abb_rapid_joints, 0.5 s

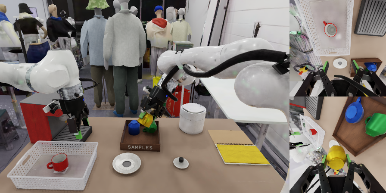R joints 12 23 13 -91 33 104 -16, 532 -35 164, -34 51 -79, 39 -69 -61, 67. L joints -48 -24 25 -138 4 120 -115, 406 229 171, 0 -13 -99, 100 -2 0, 82. Camera -240 -25 624, 92 0 -40, 1 -100 1
T_ROB_R: MoveAbsJ [12.1,22.5,13.0,-91.0,32.7,103.5,-16.1], vmax, fine, tool0;
T_ROB_R: g_MoveTo 67.0;
T_ROB_L: MoveAbsJ [-47.6,-24.0,25.0,-138.1,4.4,119.9,-114.7], vmax, fine, tool0;
T_ROB_L: g_MoveTo 82.2;

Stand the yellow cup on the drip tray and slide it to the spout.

T_ROB_R: MoveAbsJ [7.1,19.9,14.3,-100.0,51.3,104.3,-14.1], vmax, fine, tool0;
T_ROB_R: g_MoveTo 26.3;
T_ROB_L: MoveAbsJ [-50.6,-17.3,23.9,-129.4,-2.1,119.0,-115.1], vmax, fine, tool0;
